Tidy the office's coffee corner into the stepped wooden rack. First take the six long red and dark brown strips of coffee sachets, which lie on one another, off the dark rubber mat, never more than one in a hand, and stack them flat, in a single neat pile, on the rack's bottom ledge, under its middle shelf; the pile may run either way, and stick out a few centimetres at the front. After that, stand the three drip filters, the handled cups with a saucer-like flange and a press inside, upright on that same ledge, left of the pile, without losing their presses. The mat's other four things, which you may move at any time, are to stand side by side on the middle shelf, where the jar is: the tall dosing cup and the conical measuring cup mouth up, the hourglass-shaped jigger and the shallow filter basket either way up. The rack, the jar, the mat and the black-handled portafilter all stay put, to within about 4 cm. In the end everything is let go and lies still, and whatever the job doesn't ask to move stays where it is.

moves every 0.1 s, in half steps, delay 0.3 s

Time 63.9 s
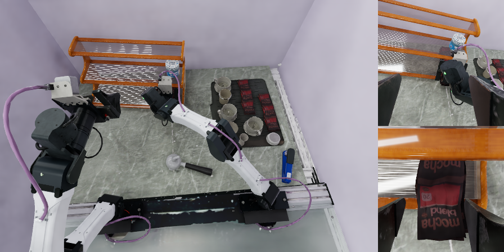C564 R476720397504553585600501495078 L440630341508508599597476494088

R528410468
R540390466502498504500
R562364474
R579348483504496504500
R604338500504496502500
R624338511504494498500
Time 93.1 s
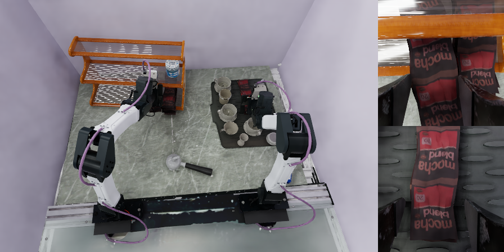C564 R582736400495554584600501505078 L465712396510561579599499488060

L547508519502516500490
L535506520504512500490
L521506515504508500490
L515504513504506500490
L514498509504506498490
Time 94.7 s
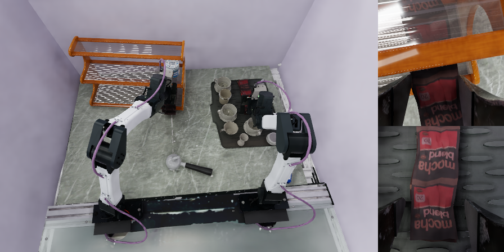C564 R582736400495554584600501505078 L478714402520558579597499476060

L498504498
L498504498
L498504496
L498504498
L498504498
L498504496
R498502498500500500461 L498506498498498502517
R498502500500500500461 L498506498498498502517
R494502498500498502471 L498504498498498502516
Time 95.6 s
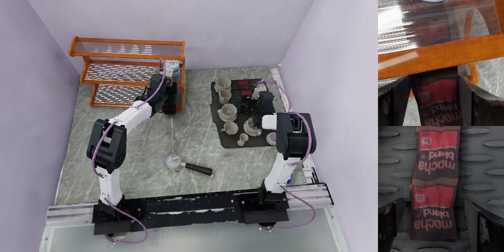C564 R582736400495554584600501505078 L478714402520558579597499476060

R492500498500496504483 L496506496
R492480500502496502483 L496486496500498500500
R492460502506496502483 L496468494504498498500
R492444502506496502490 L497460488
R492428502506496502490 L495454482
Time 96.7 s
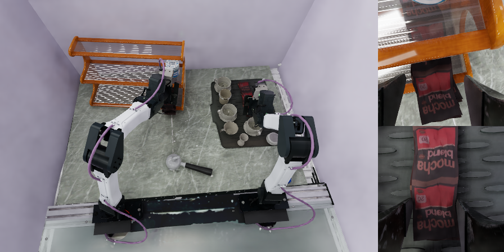C564 R582733394497564577600502503057 L478706395522555580597499474076

R405304488540502498490 L399432406510506499509
R395310476540506500490 L379432417514508499500
R384338461534510500490 L358436426516514499500
R372362454530510502490 L354442431518520499500
R361380452530510504490 L358448432518526499500
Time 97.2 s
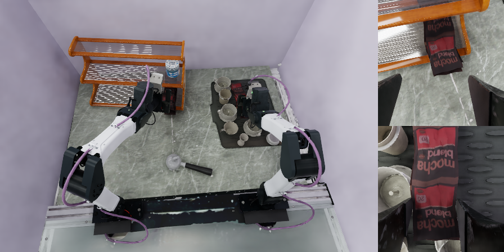C564 R565718383495566575600500506057 L462693379523549584597499475087

R364384454532516506490 L364452430516530499500
R366382460536522508490 L384468433512534497500
R362380466539524512490 L400480436508536494500
R358388468539526516490 L429488444504536492500
R356408466535526516490 L449488447504536492500
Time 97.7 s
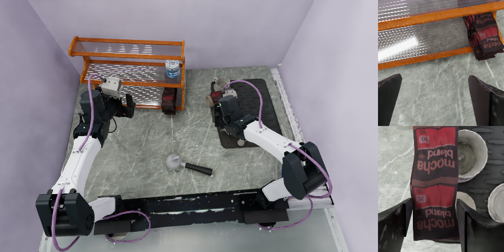C564 R538714366496569572599494511057 L430680370524536590596502474087

R360424460531526516490 L476480459504532492500
R362426460529526516490 L492474469506528494500
R366426458529526518490 L507478480504522494500
R368426458529524520490 L513486487502518494500
R382430459529522520490 L515492491500514496500
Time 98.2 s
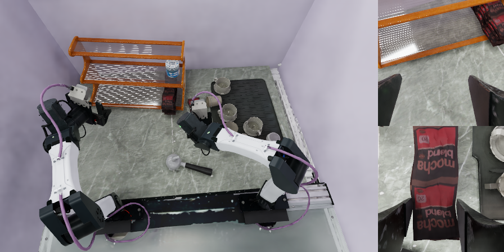C564 R509711351499566575599491509057 L414678362533532589594502465087

R392434462527520520490 L510492493498510496500
R411434473527518520490 L506492492498506496500
R425430482525516519490 L504492492498506496500
R448426495525514519490 L504494494498504496500
R460420504525510519490 L502498496
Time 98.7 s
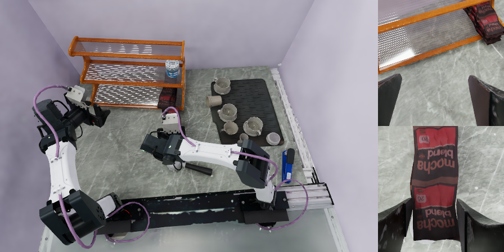C564 R484712338503564577600491503057 L415677362538531587591502459087

R475420515525508519490 L504502498
R481422519525506519490
R481424523525506519490
R481424525525504519490
R479426525525504519490
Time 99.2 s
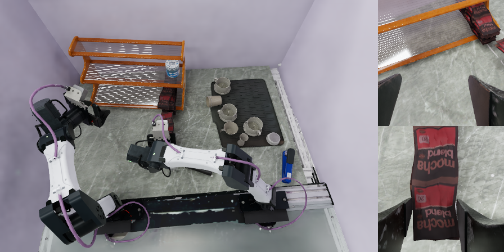C564 R479712334507564577600492498057 L416676361541531586590500457087

R477426525525502519490
R477428523523502517490
R481438517519502515490
R489450513513502513490
R498468508510500509490
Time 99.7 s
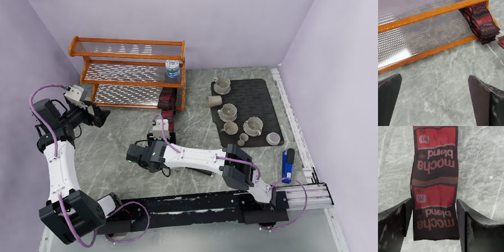C564 R478709335506560580600494497057 L416676361541531586590500457087

R502480504504500504490
R504490502
R506502498
R506514498496498494490
R506514498496498494490
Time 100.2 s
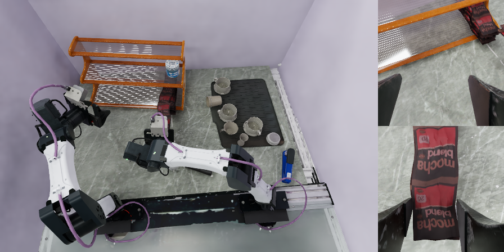C564 R476701337502554584600502496057 L416676361541531586590500457087

R506514498
R504514498
R504512498
R502510498
R500508498
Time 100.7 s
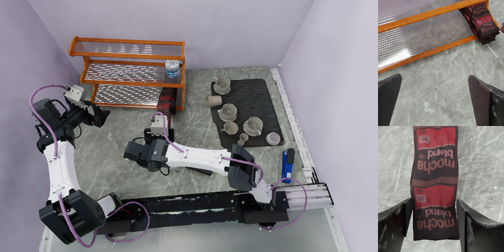C564 R476702337503554584600500497057 L416676361541531586590500457087

R500506498
R498504498
R498504498
R498504498 L504510502500504500460
R498504498 L510520509500510500460
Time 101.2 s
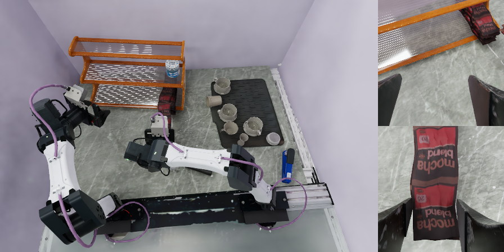C564 R477702337503554584600499497057 L416676361541530586590500457087

R498504498 L525536517500520498460
R498504498 L541554526500530496460
R498504498 L566570536500548494461
L584578541504560494476
L597582548508570494500
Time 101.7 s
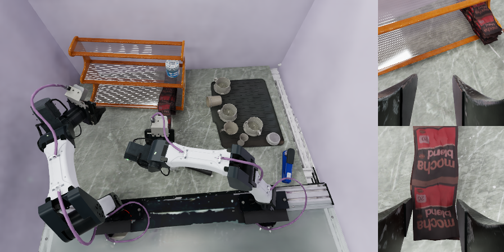C564 R477702337503555583600500497057 L416680363543531585589500455030

L603578550514576495500
L603562552518574493500
L599544554524572493500
L592530545523562491500
L586528537519554491500
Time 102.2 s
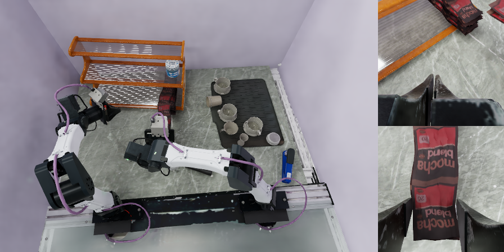C564 R477703337503555583600500497057 L432701373572532562567493426003

L580524529513542491500
L577522525509532490500
L569516522507522490500
L563510524507516490500
L553500527506510492500
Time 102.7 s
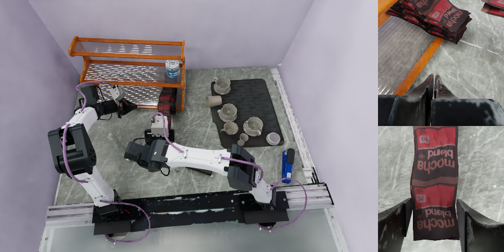C564 R477703337503555583600500497057 L445711383587527542544499410003

L545498525504508492500
L535496520500506492500
L527496516500504494500
L517494511498502494500
L512490507
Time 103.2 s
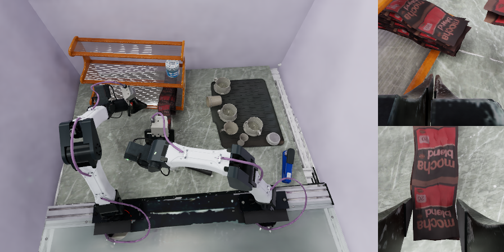C564 R477703337503555583600500497057 L454715387589524538539502408003

L510492503
L510496501
L510498499
L508498498
L508498498
